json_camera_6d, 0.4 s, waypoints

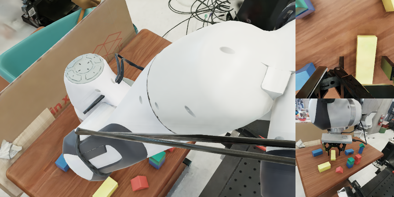R -98 120 881, 3 50 86, -90 39 -19, 64. Camera 836, 0 -51 -86
{"arm": {"position": [-0.098, 0.120, 0.881], "rotation": [0.434, 0.772, -0.465, -0.900, 0.389, -0.195], "gripper": 0.064}}

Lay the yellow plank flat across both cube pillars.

{"arm": {"position": [-0.104, 0.120, 0.883], "rotation": [0.429, 0.778, -0.459, -0.903, 0.369, -0.219], "gripper": 0.024}}
